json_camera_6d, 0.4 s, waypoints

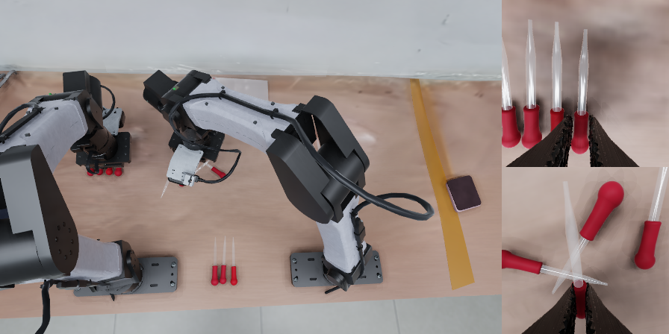R -118 -27 728, -8 34 94, -95 -30 2, 9. L -303 -12 716, -9 30 95, 99 -6 11, 17. Camera 717, 9 -32 -94
{"right": {"position": [-0.118, -0.027, 0.728], "rotation": [-0.291, 0.891, -0.349, -0.953, -0.302, 0.025], "gripper": 0.009}, "left": {"position": [-0.303, -0.012, 0.716], "rotation": [-0.094, -0.953, 0.289, 0.992, -0.065, 0.110], "gripper": 0.017}}

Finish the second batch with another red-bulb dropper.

{"right": {"position": [-0.083, 0.026, 0.674], "rotation": [-0.579, 0.793, -0.189, -0.811, -0.584, 0.031], "gripper": 0.002}, "left": {"position": [-0.278, -0.031, 0.672], "rotation": [0.106, -0.946, 0.306, 0.990, 0.128, 0.054], "gripper": 0.018}}
